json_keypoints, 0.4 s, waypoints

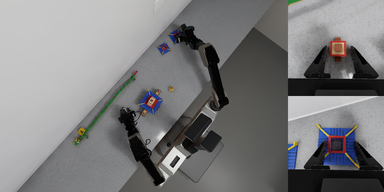R 570 -585 33, 72 -24 -65, -32 -95 -1, 65. L 478 163 20, 71 -28 -65, -36 -93 0, 55. Camera 294 142 1303, 11 -12 -99, -75 -67 0
{"right": {"points": [483.8, -556.5, 111.0, 584.3, -545.3, 33.7, 556.7, -625.7, 32.9]}, "left": {"points": [392.6, 195.9, 97.8, 464.0, 127.7, 20.0, 491.3, 197.8, 19.9]}}

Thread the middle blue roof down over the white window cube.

{"right": {"points": [484.7, -554.1, 110.8, 579.1, -562.2, 34.0, 565.2, -603.6, 33.8]}, "left": {"points": [392.6, 195.6, 98.1, 472.3, 147.9, 20.4, 484.0, 178.8, 20.4]}}
